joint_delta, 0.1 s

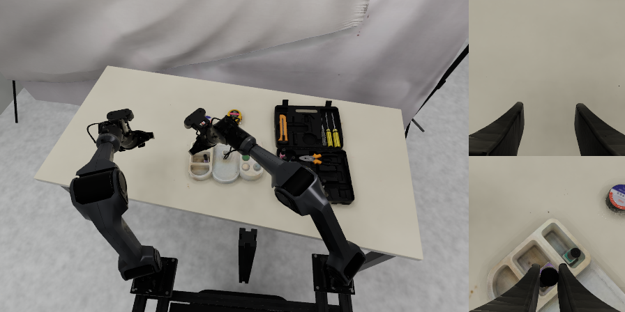R joints 49 132 -120 1 51 -1, 418 139 149, 39 39 -83, 72 -70 1, 14. L joints 19 105 -72 -1 40 1, 415 386 136, 36 9 -93, 24 -97 0, 39. Camera -132 15 962, 51 1 -86, 0 -100 -2

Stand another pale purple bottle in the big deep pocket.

R506516485494492509486 L500500500500500500501
